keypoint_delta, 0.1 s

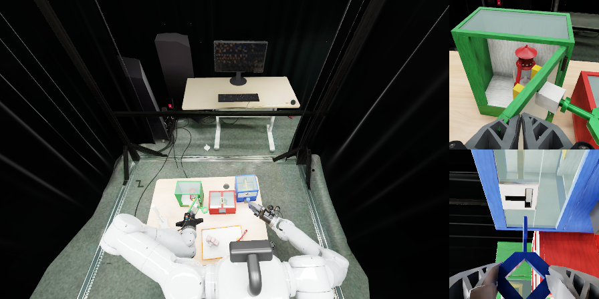R 150 1154 485, -79 0 62, 0 100 0, 40. L -215 1087 419, -12 52 84, 99 -1 15, 0. Camera 1274, -1 77 64, 100 1 0

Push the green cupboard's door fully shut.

R500500500500540500500460500 L469502511501495502501495503
